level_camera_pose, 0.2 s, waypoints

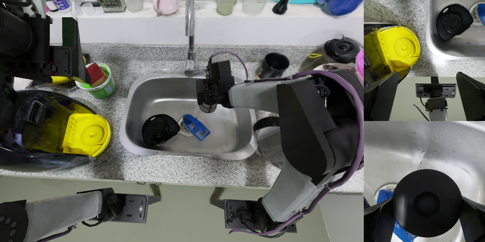R 114 558 384, -9 75 66, 99 0 12, 84. L -260 246 229, 1 88 47, 100 2 -6, 87. Camera 715, -2 90 43, 100 2 0
R528640346491575566599500512084 L435561307501588547600502494087

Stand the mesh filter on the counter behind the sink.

R538622346492576564599500512070
